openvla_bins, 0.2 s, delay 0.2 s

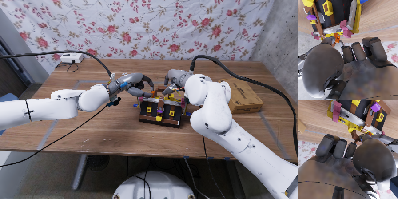R 65 -37 650, -31 51 80, -34 73 -60, 9, tips -35 -152 231, -37 -172 233, -13 -138 139, 5 -143 129, 24 -149 124. L 13 -31 674, 68 51 52, 7 -76 64, 15, tips -52 156 222, -52 178 223, -25 148 130, -6 153 123, 13 163 111. Camera 617, -1 -69 -73

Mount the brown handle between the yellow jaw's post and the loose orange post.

128 128 128 129 127 129 76 128 129 128 128 127 128 128 128 128 128 128 128 128 128 128 129 129 128 127 128 128 91 128 128 128 128 128 128 128 128 128 128 128 128 128 128 128
